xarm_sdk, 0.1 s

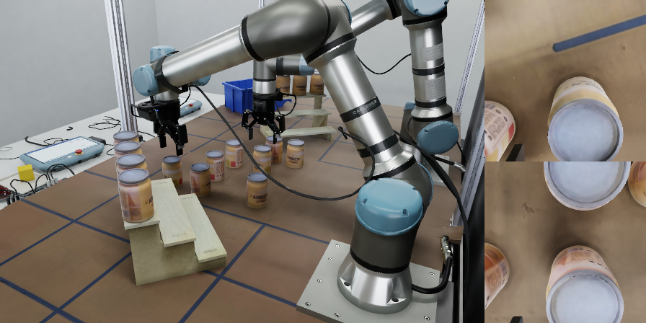R 465 -56 117, 0 0 -100, -100 -4 0, 87. L 684 169 119, 0 0 -100, 96 -29 0, 87. Camera -47 1052 593, 43 -80 -41, -88 -47 0
right.set_servo_cartesian([464.9, -56.5, 117.0, -180.0, -0.2, -88.0])
right.set_gripper_position(847)
left.set_servo_cartesian([684.3, 169.2, 119.0, -179.9, 0.0, 73.0])
left.set_gripper_position(846)

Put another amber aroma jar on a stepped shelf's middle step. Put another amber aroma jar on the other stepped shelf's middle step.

right.set_servo_cartesian([464.8, -56.5, 99.0, -180.1, -0.2, -87.9])
right.set_gripper_position(849)
left.set_servo_cartesian([685.3, 169.3, 100.9, -179.9, 0.0, 73.0])
left.set_gripper_position(850)
